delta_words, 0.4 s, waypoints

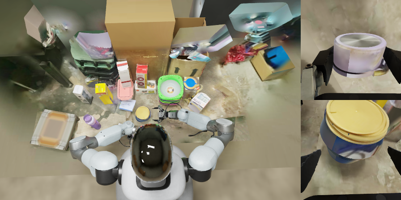R -11 1451 411, -82 54 18, 1 -30 95, 91. L -187 1548 255, 0 100 0, 33 0 94, 65. Camera 1609, -2 94 35, 100 2 0

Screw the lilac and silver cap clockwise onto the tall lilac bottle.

R right 1 tipaway 0 open 1 L right 25 down 15 away 5 ccw 23 close 42
